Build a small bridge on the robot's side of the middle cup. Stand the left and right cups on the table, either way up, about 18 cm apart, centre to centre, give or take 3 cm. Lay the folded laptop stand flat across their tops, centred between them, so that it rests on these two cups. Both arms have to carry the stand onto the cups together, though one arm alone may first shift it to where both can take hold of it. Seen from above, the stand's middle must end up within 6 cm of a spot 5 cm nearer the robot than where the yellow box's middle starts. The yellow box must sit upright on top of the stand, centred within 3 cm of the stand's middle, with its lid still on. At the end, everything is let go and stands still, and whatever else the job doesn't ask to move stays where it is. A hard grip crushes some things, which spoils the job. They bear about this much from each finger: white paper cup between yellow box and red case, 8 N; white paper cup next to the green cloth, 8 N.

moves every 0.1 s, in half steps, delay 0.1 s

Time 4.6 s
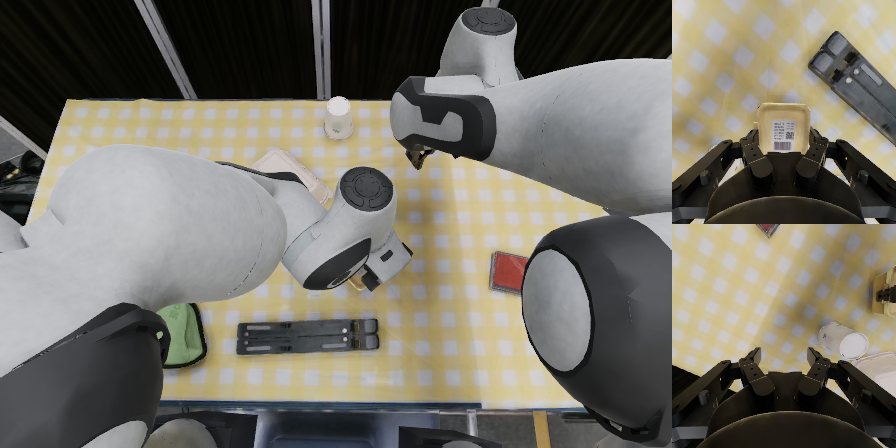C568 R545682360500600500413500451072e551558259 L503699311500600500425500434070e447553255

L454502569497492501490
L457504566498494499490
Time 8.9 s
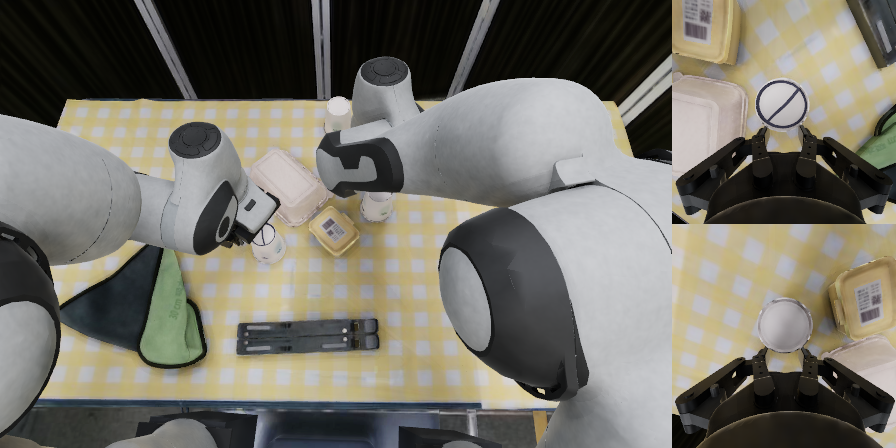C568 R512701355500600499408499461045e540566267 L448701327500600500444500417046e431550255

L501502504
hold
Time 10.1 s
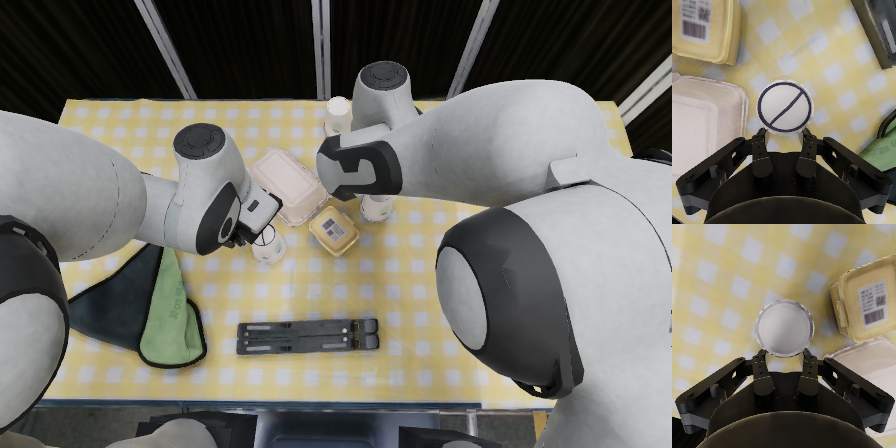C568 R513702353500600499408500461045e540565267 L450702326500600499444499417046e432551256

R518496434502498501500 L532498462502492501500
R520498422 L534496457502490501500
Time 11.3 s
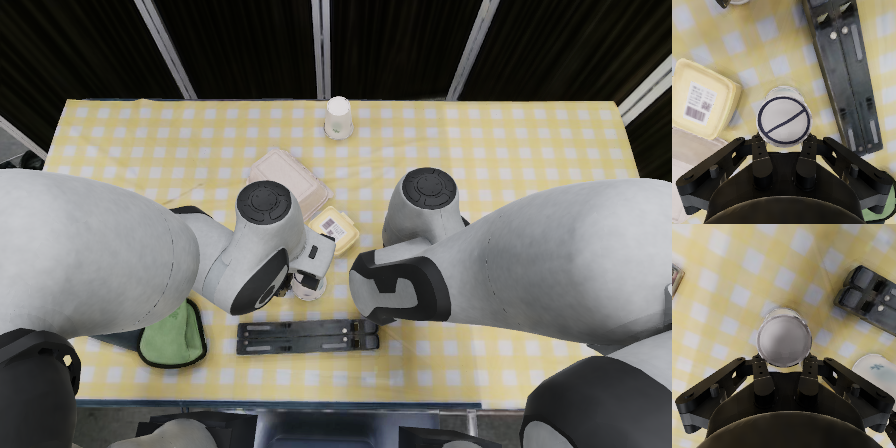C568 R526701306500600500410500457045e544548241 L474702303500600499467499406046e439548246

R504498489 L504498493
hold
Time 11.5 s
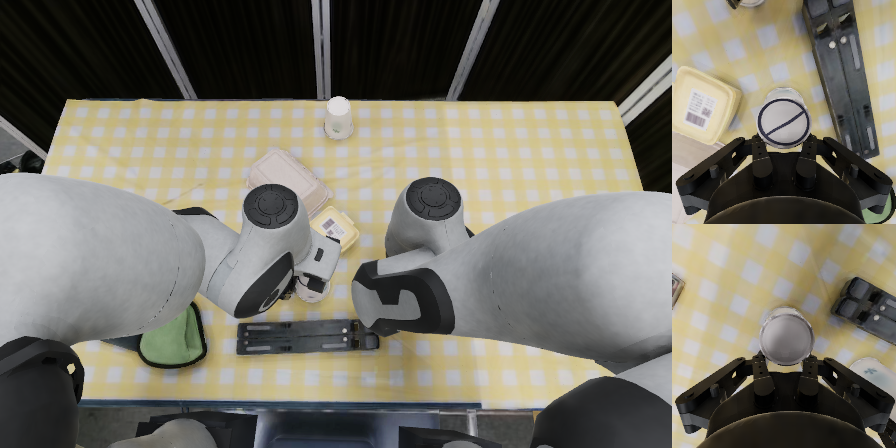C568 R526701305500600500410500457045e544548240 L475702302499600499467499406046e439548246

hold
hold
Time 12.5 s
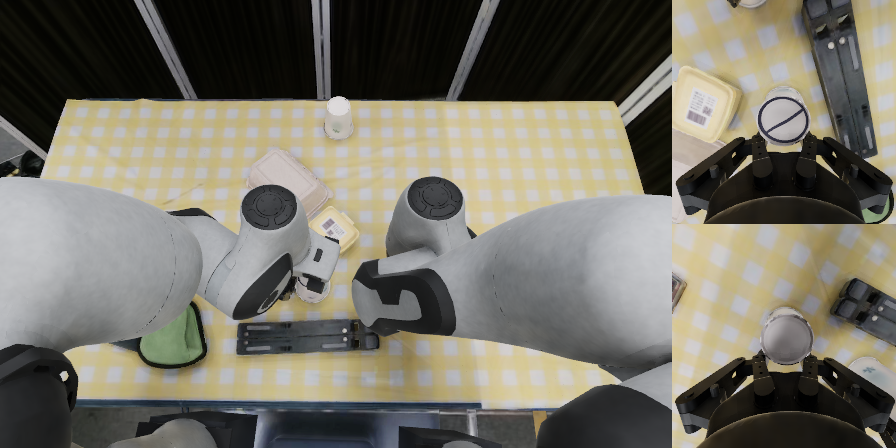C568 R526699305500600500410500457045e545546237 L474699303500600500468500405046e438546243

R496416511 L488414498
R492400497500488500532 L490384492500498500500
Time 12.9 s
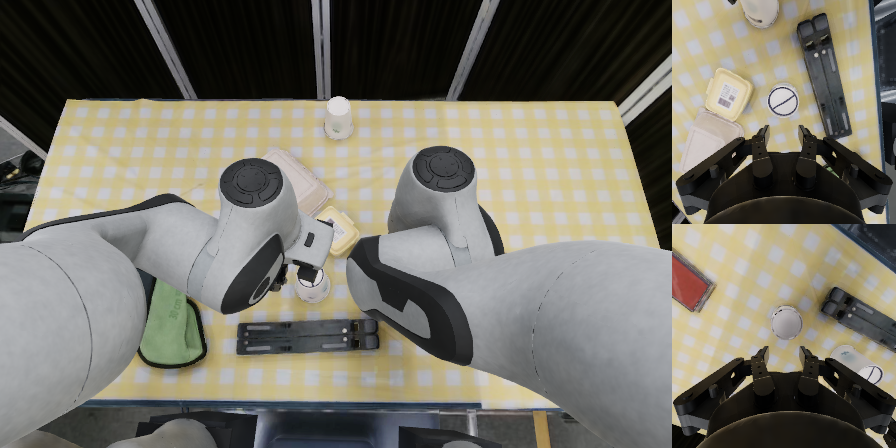C568 R525679305500600500414500449057e546543218 L472677302499600501469501405046e429543220

R471466442500442500521 L494374481
R465504429499432502513 L486416466498492499532
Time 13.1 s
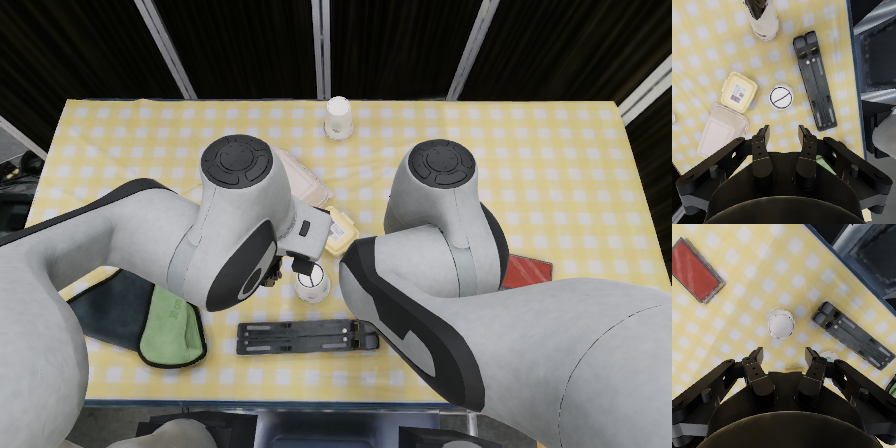C568 R521675299501600500428500431075e547542209 L471663300500600501471501404046e425543207

R464518425499426502500 L480454453498486499532
R460540425501424503500 L476528441498484499529
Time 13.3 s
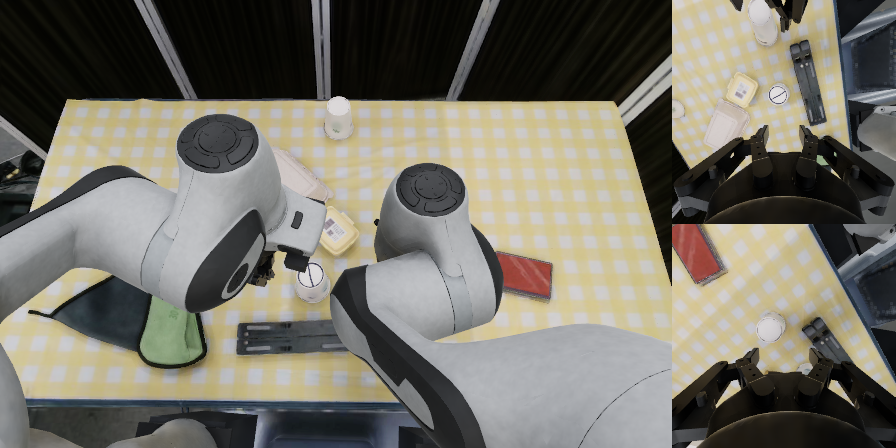C568 R519676293501600499444500417078e548542205 L469658297499600501475500403053e422545200

R461552428502426501500 L477572442498484499521
R468554439502438501500 L481602449501486498513
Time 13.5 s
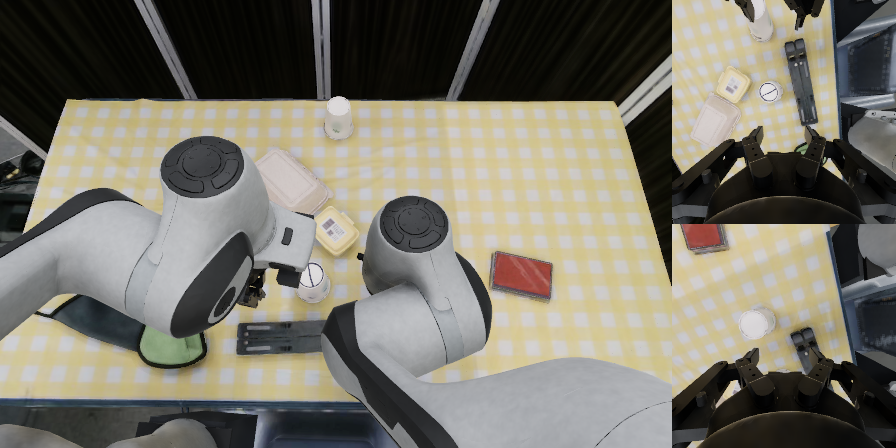C568 R513682283501600500478500402078e549542204 L465665289499600499483499402074e420546195

R472548452499450502500 L488602462501488498500
R483530475499468502500 L495572477501492498500
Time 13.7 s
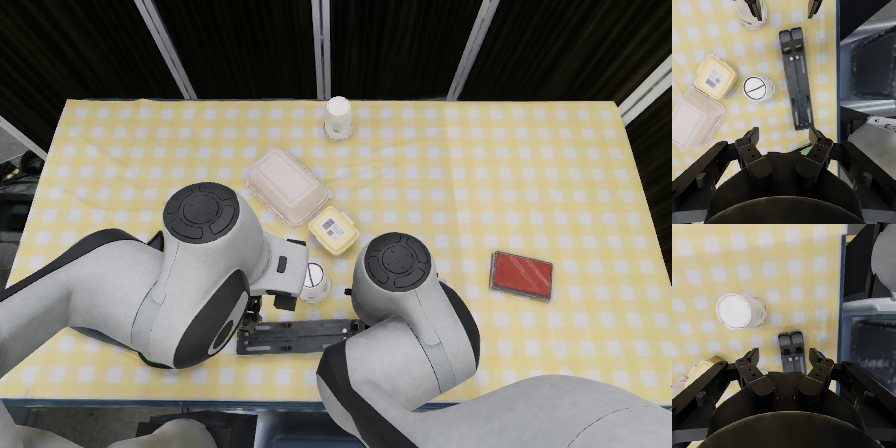C568 R511687277501600500498500400078e549542206 L463675285500600500488500401078e422545198

R490516486499486502500 L500546487500496500500
R496502499 L503514497
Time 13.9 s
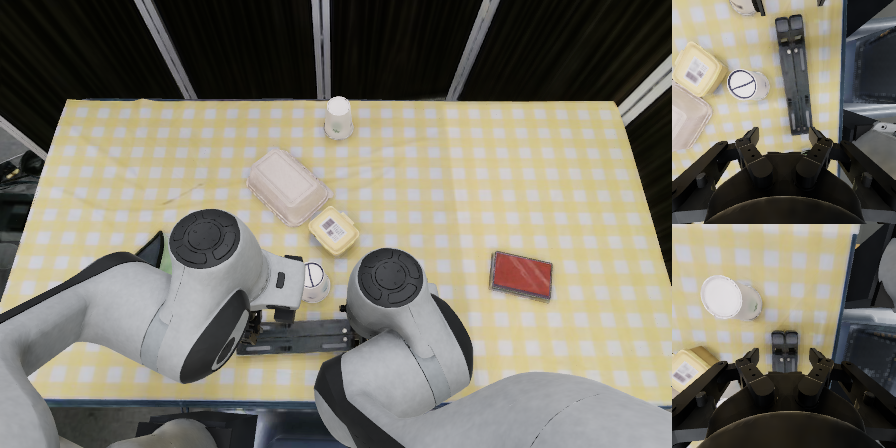C568 R510689276500600500504500400078e548542208 L463681283500600500489500401078e423544201

L503504497
L504500501
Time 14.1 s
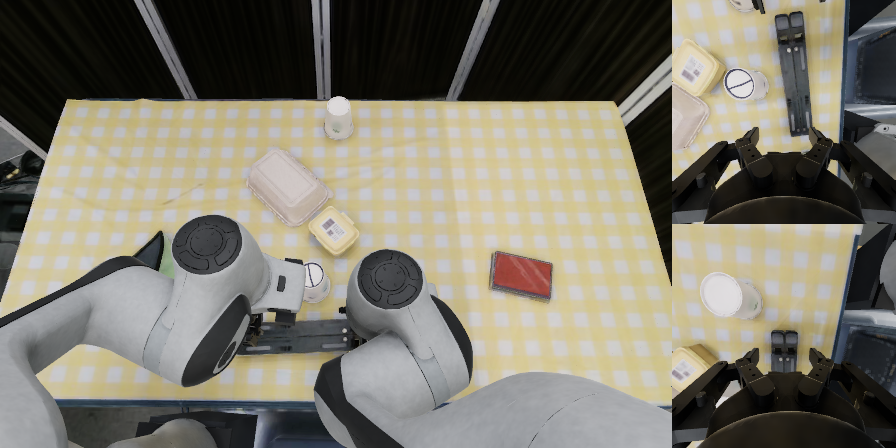C568 R510689275500600499504499400078e548542208 L463681283499600500489500401078e424544202

hold
hold
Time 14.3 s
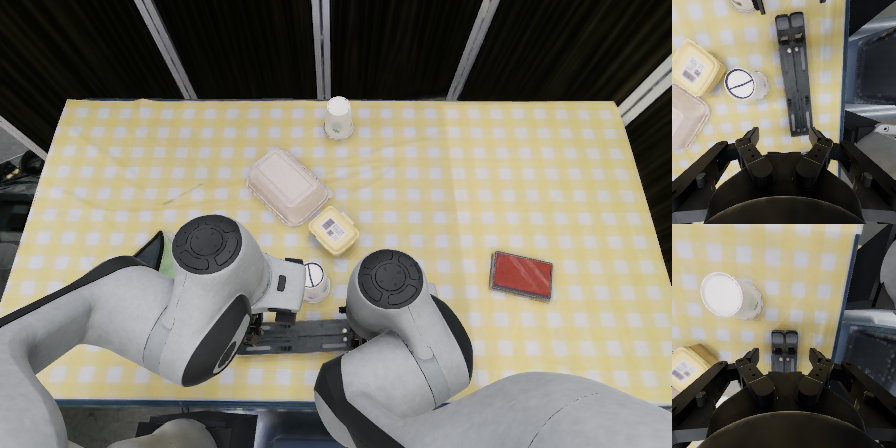C568 R509689276500600500504500400078e548542208 L463681283499600500489500401078e424544202

hold
hold
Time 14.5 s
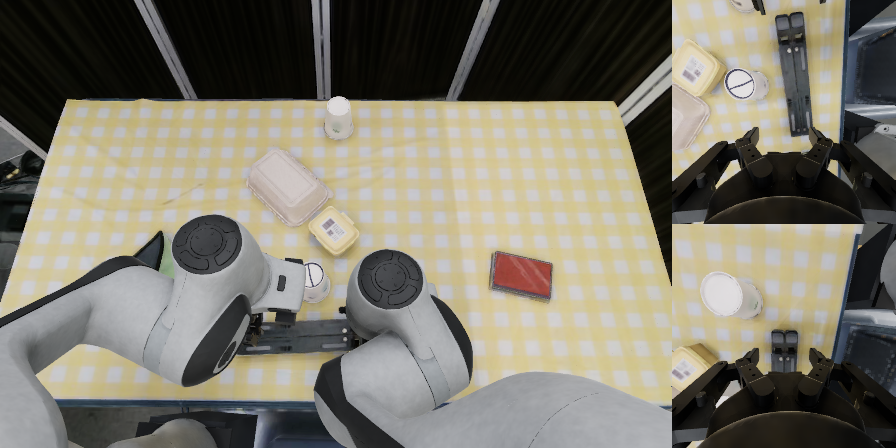C568 R509689276500600500504500400078e548542208 L463681283499600500489500401078e424544202

R500512500
R501522498
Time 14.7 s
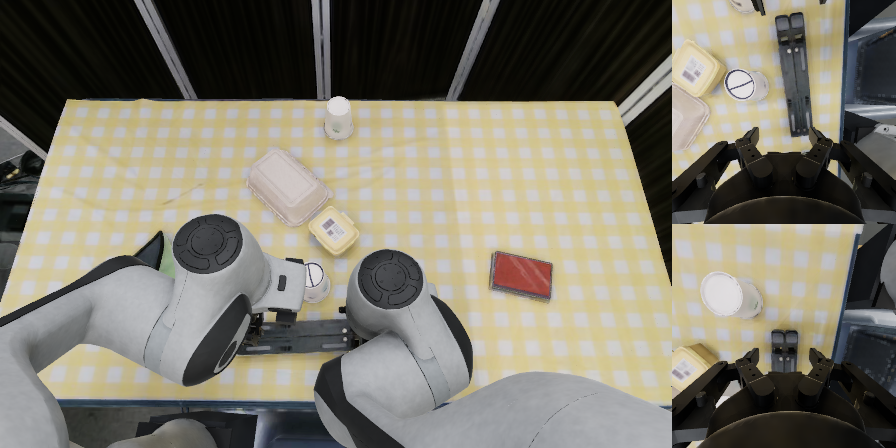C568 R509690276500600500504500400078e548542210 L463681283499600500489500401078e424544202

R499546497
R498558499
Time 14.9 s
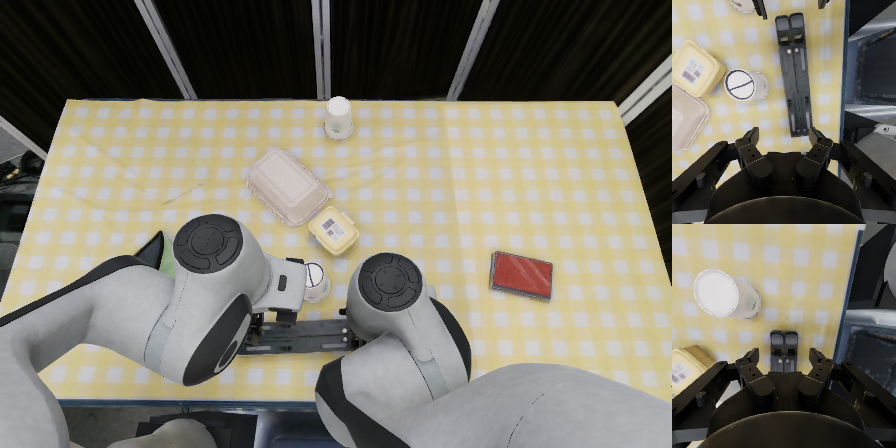C568 R509694275500600499504499400078e545542215 L463681283500600500489500401078e424544202

R497560501
R499550504
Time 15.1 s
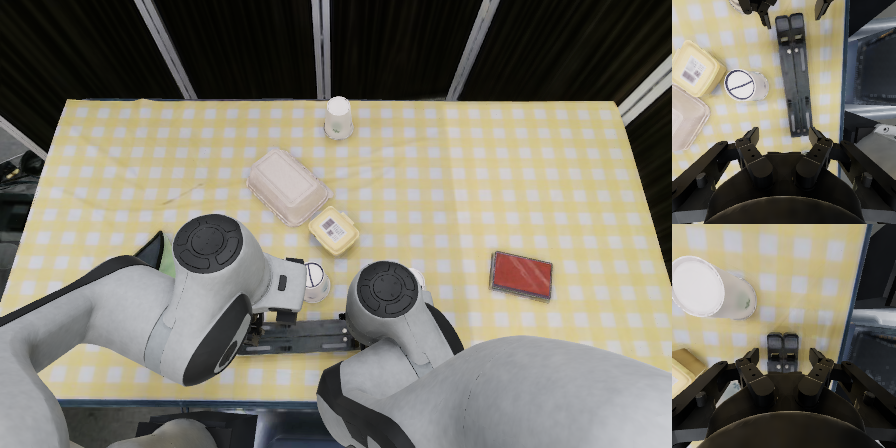C568 R509699275500600499504499400078e542543221 L463681283500600500489500401078e424544202

R499528504
R499516502
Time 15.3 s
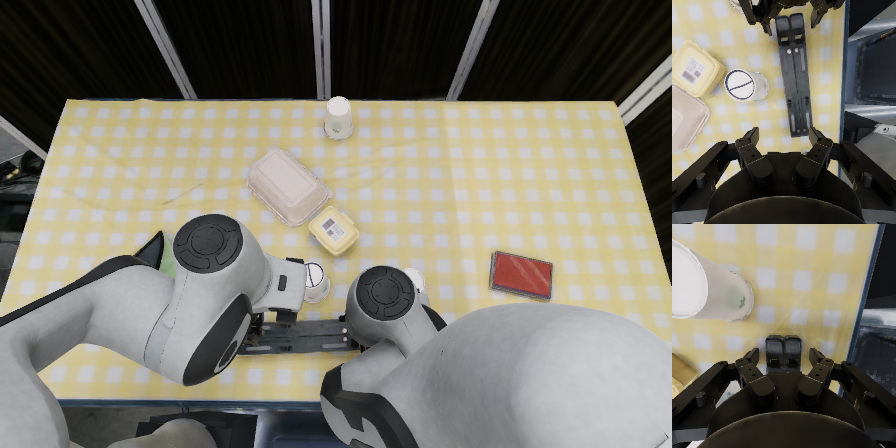C568 R509704275500600499504499400078e539545228 L463681283500600500489500401078e424544202

R499504504
hold
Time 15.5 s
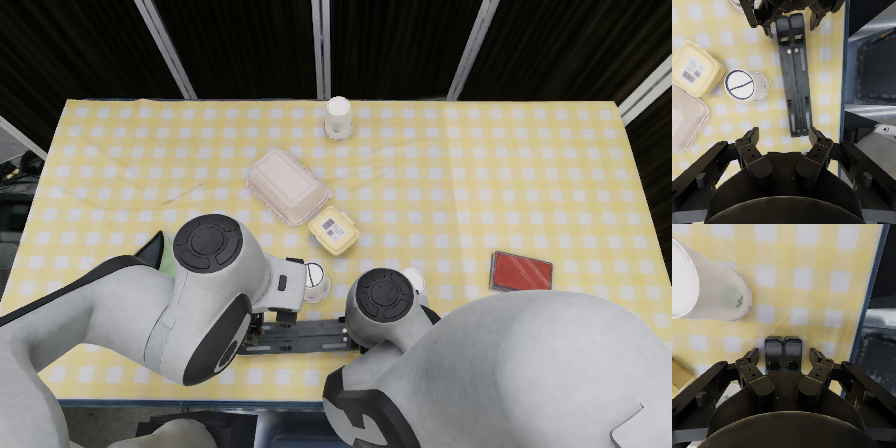C568 R509705275500600500504500400078e538545230 L463681283500600500489500401078e424544202

hold
hold
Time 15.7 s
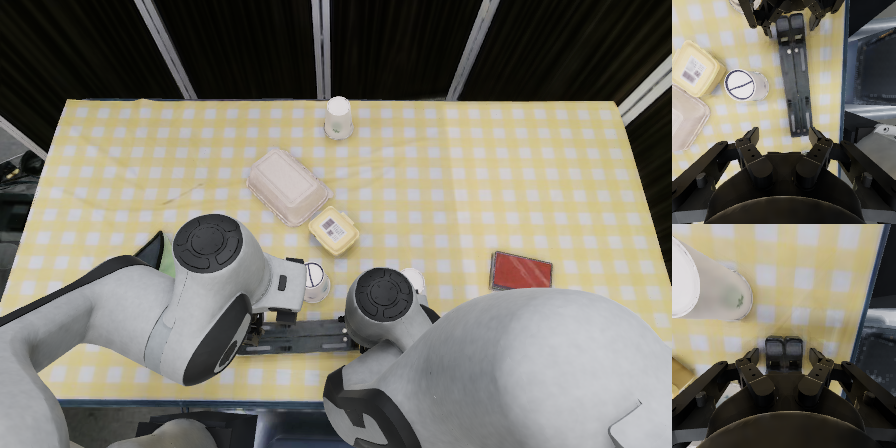C568 R509705275500600500504500400078e538545230 L463681283500600500489500401078e424544202

hold
R500500500500500500460
R500500500500500500460
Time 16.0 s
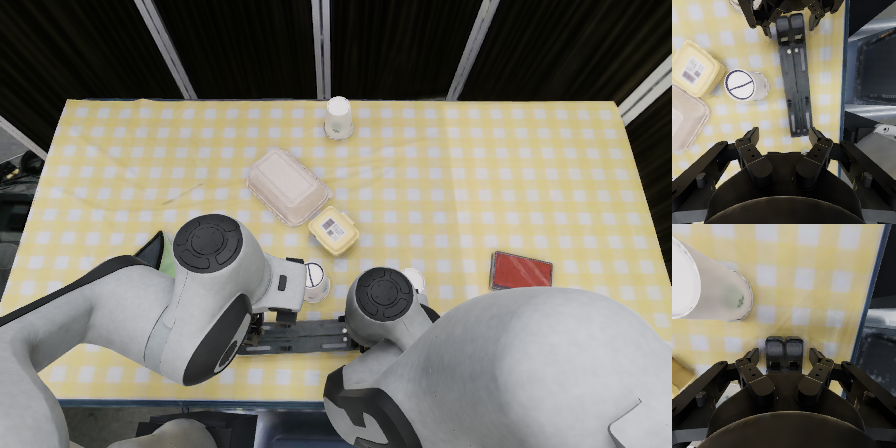C568 R509705275500600500504500400076e538545231 L463681283500600500489500401078e424544202

R500500500500500500460
R500498500500500500460
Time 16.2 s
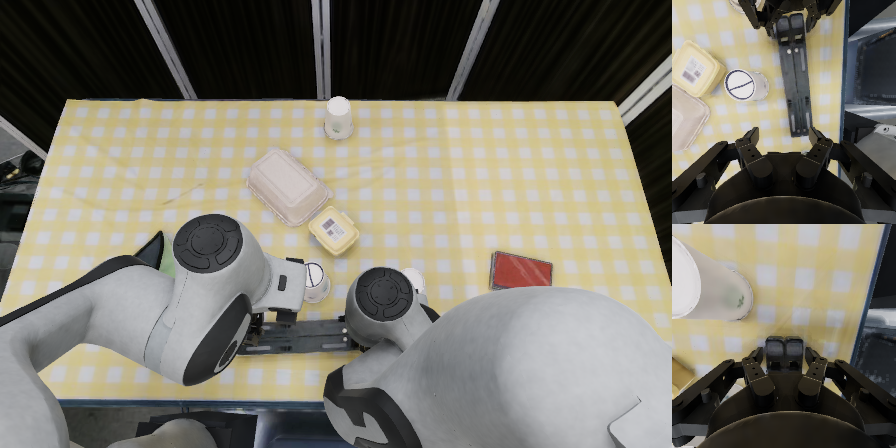C568 R509705275500600500504500400057e538545230 L463681283500600500489500401078e424544202

R502498501500502500460
R504498501500504500460
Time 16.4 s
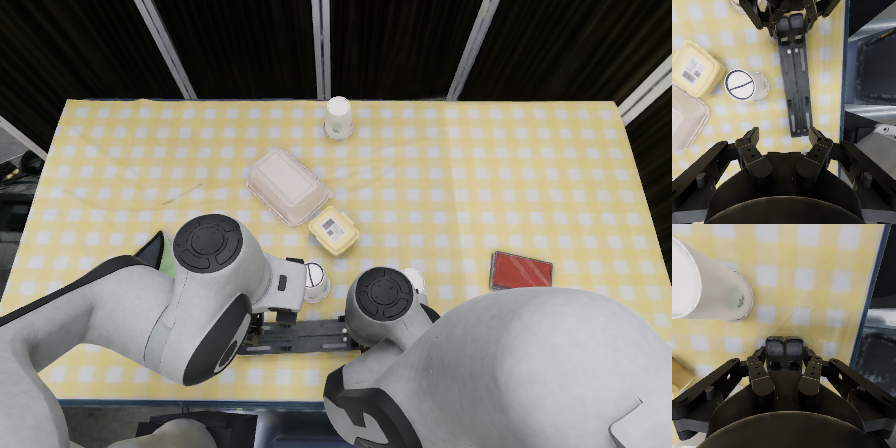C568 R509705275500600500504500400056e539545230 L463681283500600500489500401078e424544202

R509496503500510500460
R513496504500516500490
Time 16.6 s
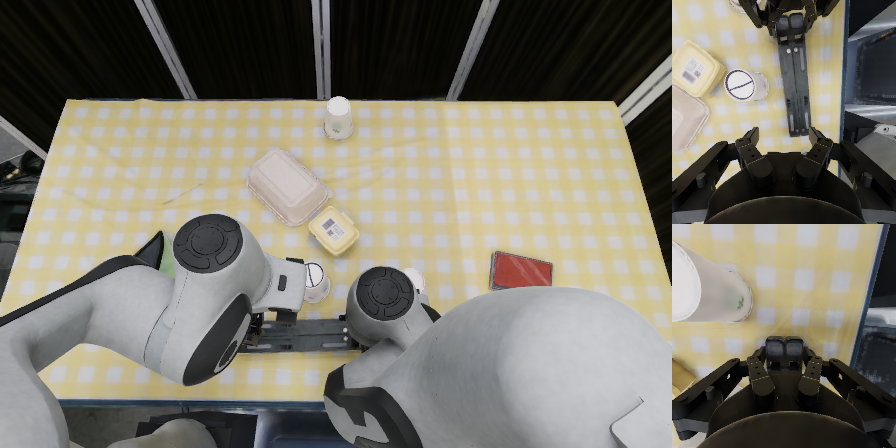C568 R510705275500600500500500400056e539545230 L463681283500600500489500401078e424544202

R517496506500516500490
R515500505500516500490
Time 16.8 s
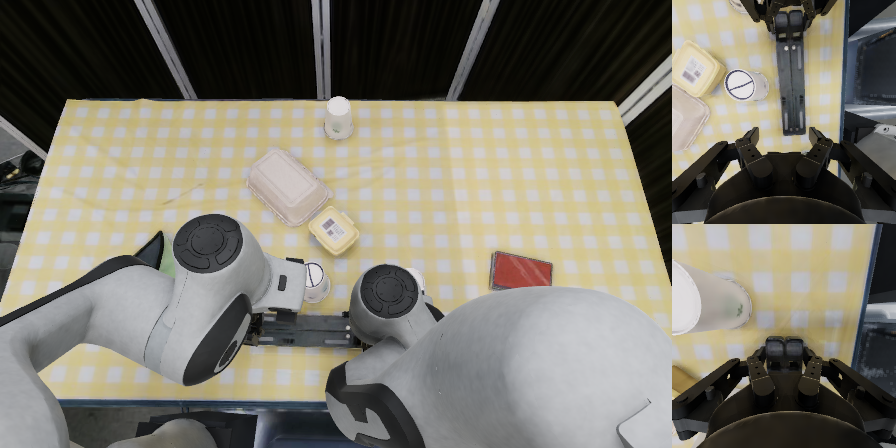C568 R511705276500600499495499400056e539545230 L463681283500600500489500401078e424544202

R509500503500512500490
R506502502502506501490
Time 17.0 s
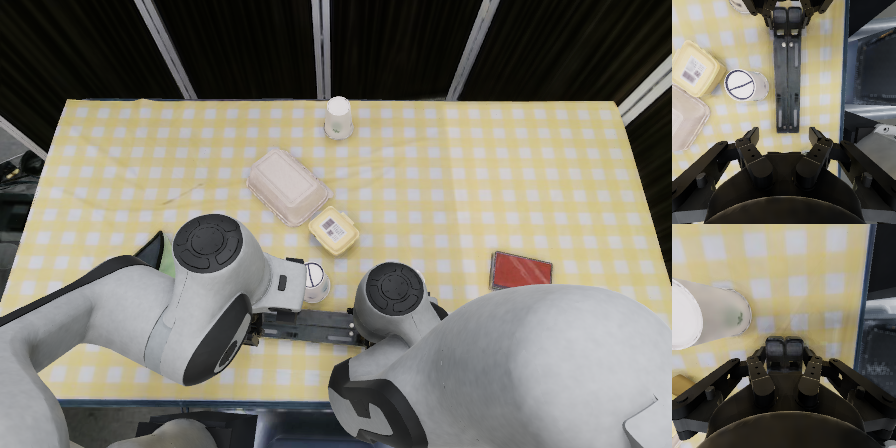C568 R513705276500600499489499401056e540545230 L463681283500600500489500401078e424544202

hold
hold
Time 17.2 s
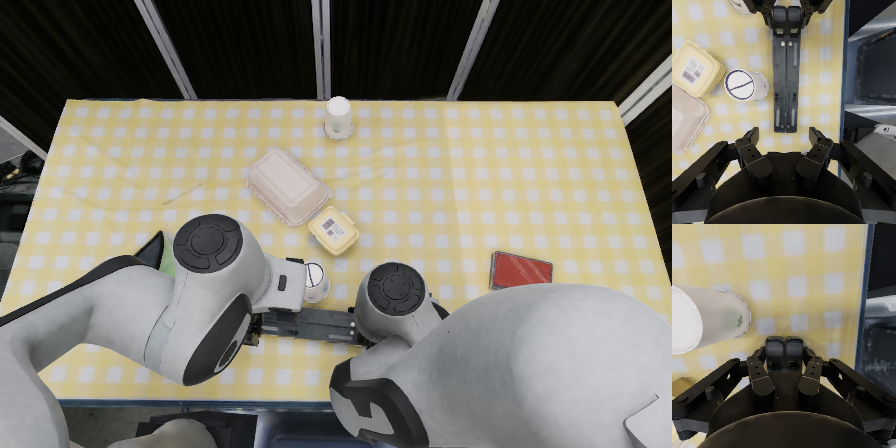C568 R513705277500600500488500401056e540545231 L463681283500600500489500401078e424544202

hold
hold
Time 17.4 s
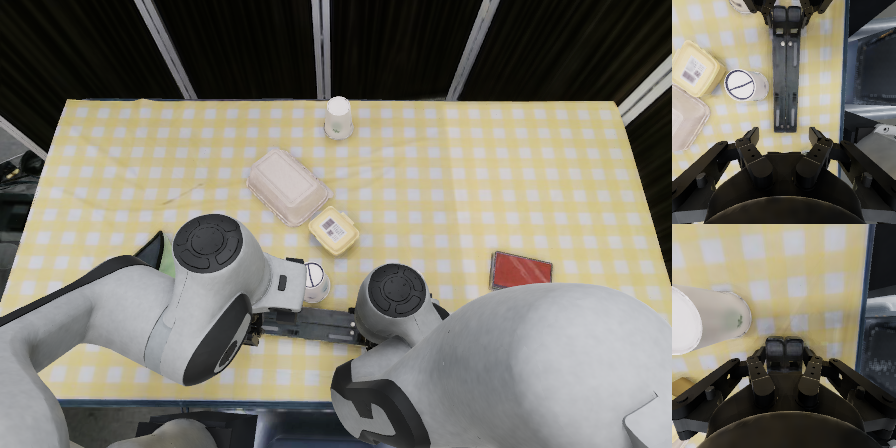C568 R513705277500600500488500401056e540545231 L463681283500600500489500401078e424544202

L501510498
L499520496
L499546496
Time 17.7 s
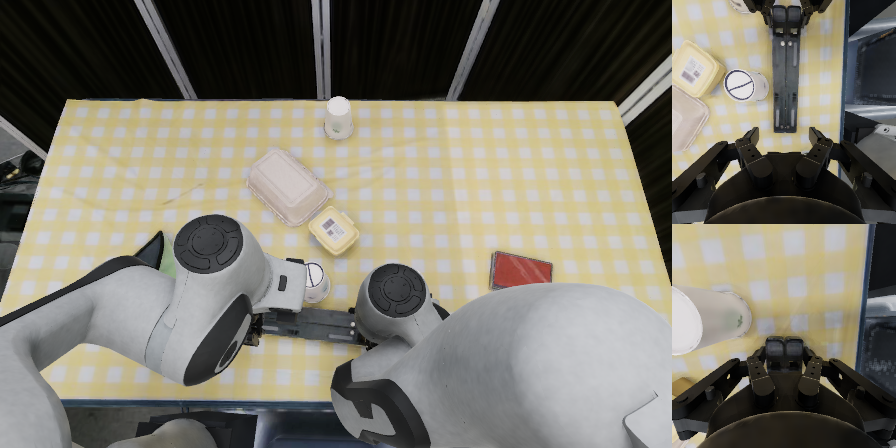C568 R513705277500600500488500401056e540545231 L463683283500600500489499401078e425543205

L499562496500502500500
L501578498
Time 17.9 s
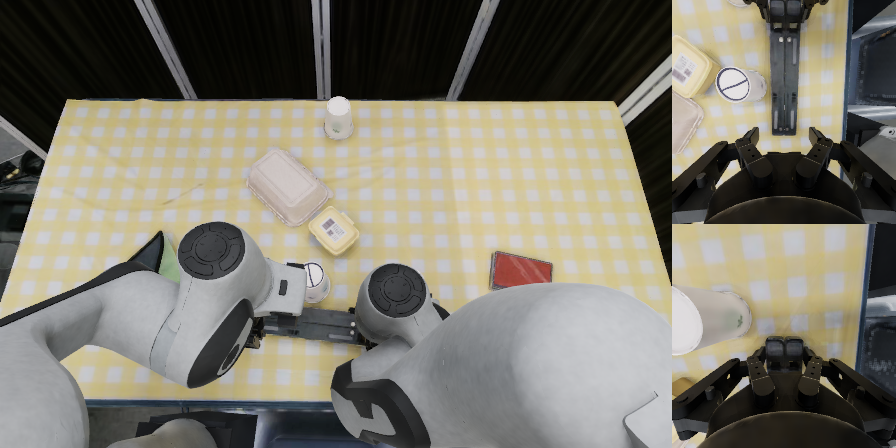C568 R513705277500600500488500401056e540545231 L463689282500600499489499401078e428543213

L499578502
L499564504
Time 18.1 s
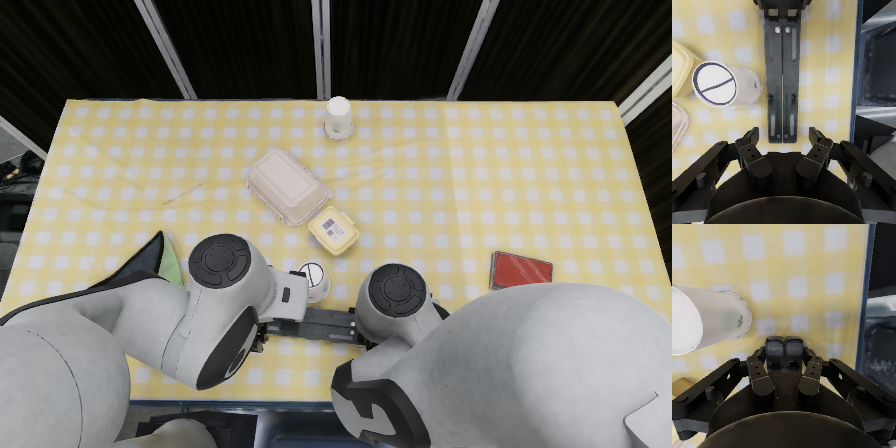C568 R513705277500600500488500401056e540545231 L463696282500600499488499401078e431543222

L501550503
L503526503
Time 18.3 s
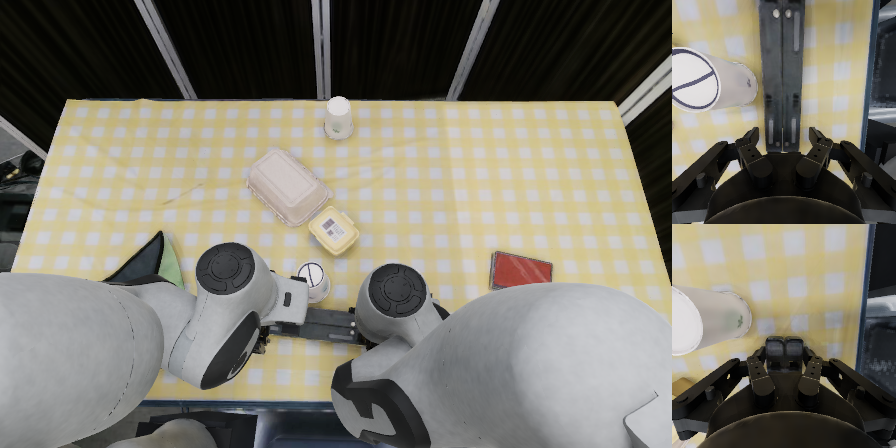C568 R513705277500600500488500401056e540545231 L463703282500600499488499401078e435544233

L501514503
hold
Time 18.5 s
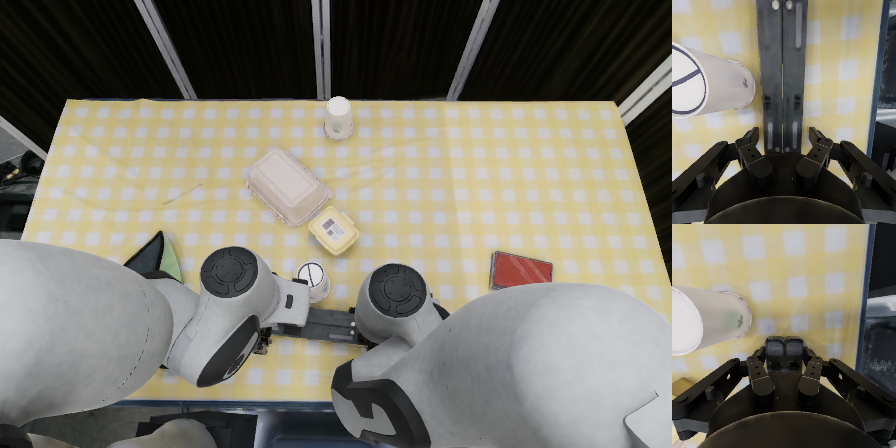C568 R513705277500600500488500401056e540545231 L463705282500600499488499401078e436545238

hold
hold
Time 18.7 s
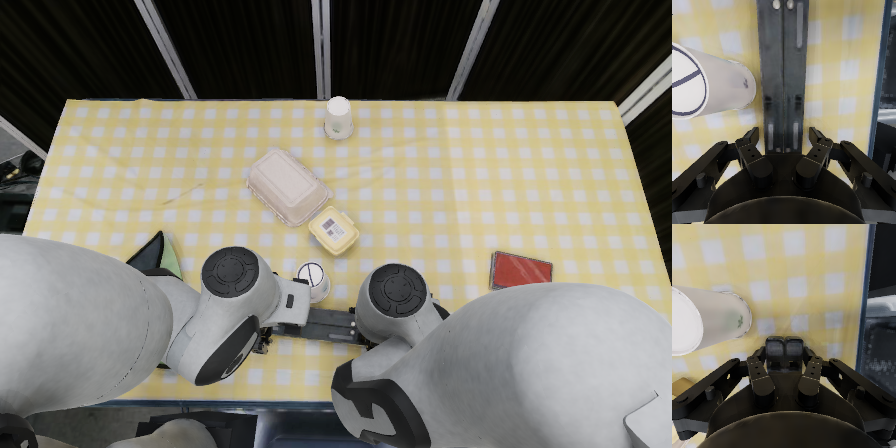C568 R513705277500600500488500401056e540545231 L463705282500600499488499401078e436545239

hold
L500500500500500500460
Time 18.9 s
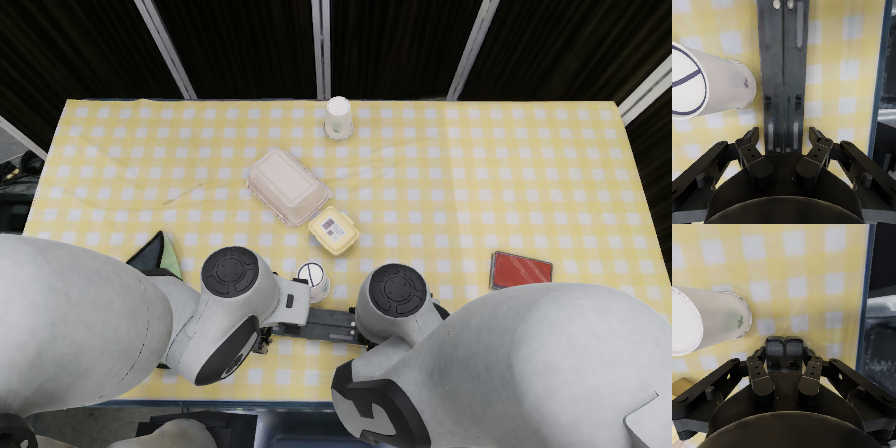C568 R513705277500600500488500401056e540545231 L463705282500600499488499401078e436545239

L500500500500500500460
R501498498 L500498500500500500460
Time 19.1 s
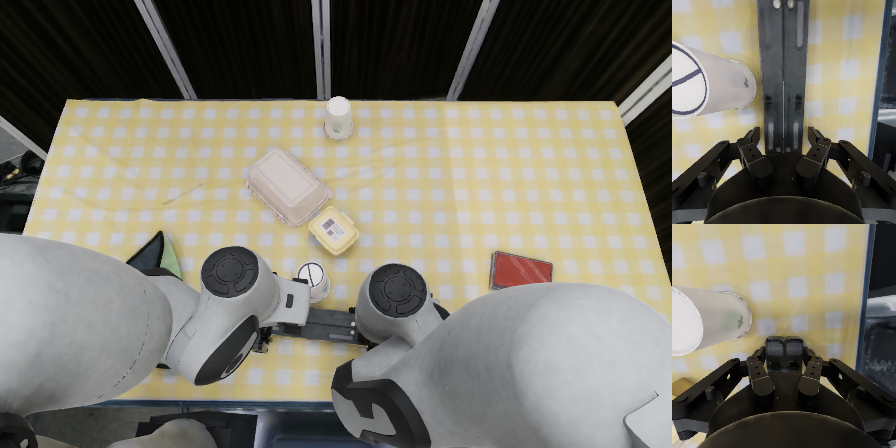C568 R513705277500600500488500401056e540545231 L463705282500600499488499401066e436545239

R501496498 L500496500500500500460
R501480498 L501480498500500500460
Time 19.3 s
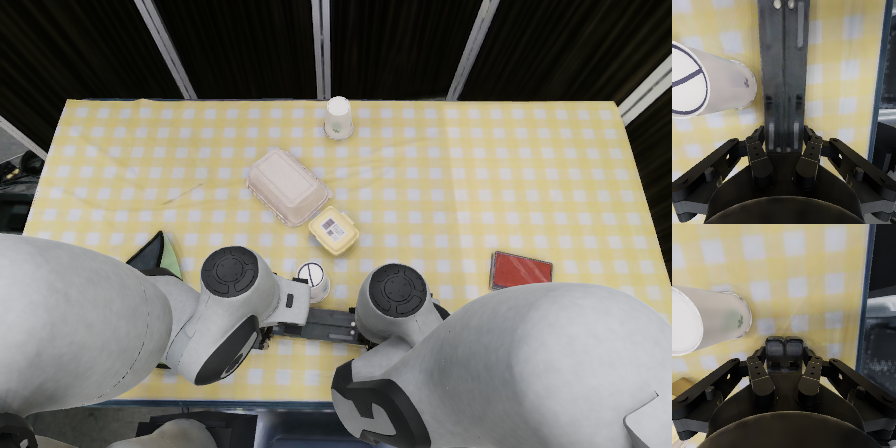C568 R513705277500600500488500401056e540545230 L463705282500600500488499401058e436545238

R500462500 L498464499500500500460
R498434499 L496434499500500500460
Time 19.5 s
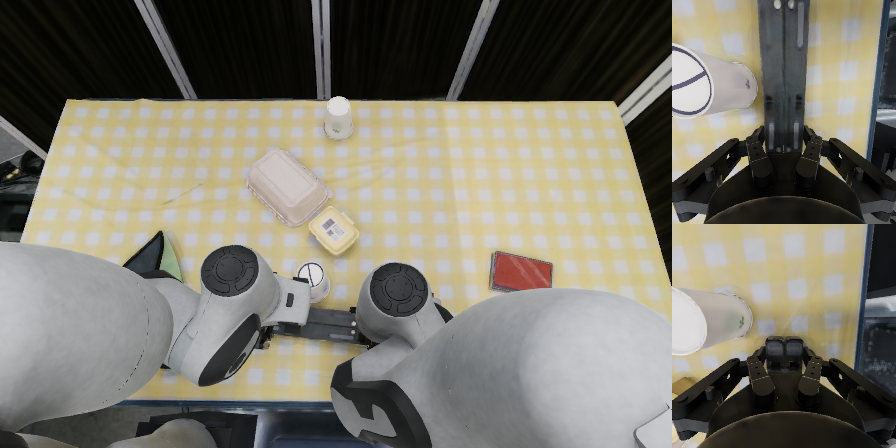C568 R513702277500600500488500401056e542544225 L463702283500600500489500401058e435544232

R499420496 L497420495
R501410496 L501410496
